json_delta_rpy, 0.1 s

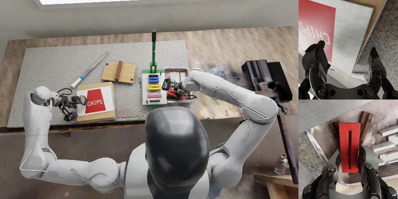R 440 -133 39, 9 24 -97, 93 -36 0, 34. L 395 469 67, 11 -47 -88, -22 85 -48, 81. Camera 57 57 1015, 34 -1 -94, -6 -100 -1

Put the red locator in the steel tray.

{"right": {"grip": 0.18}, "left": {"position": {"x": -0.7, "y": -0.4, "z": -0.4}}}
